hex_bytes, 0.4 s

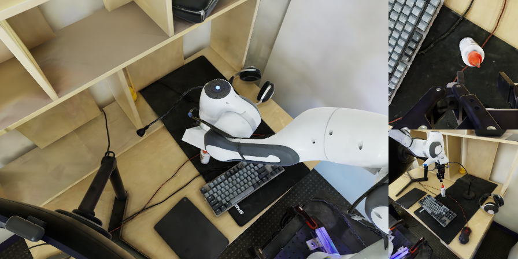R 60 905 416, -1 100 2, -90 -2 44, 46. Camera 1101, 1 89 46, 100 -1 0

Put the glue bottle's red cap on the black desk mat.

7FF8037FF80C80880F7AD
